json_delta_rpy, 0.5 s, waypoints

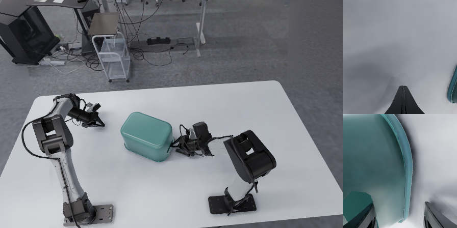R 274 -84 33, 19 80 -57, -25 -53 -81, 48. L 444 313 29, -2 -60 -80, -9 -79 60, 0. Camera -93 -49 889, 56 -3 -83, -7 -100 -1

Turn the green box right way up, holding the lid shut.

{"right": {"position": {"x": 8.8, "y": -3.4, "z": 30.9}, "rotation": {"roll": 3.9, "pitch": -5.7, "yaw": -1.2}}, "left": {"position": {"x": -12.3, "y": -36.3, "z": 18.3}, "rotation": {"roll": 2.5, "pitch": 1.0, "yaw": -4.8}}}
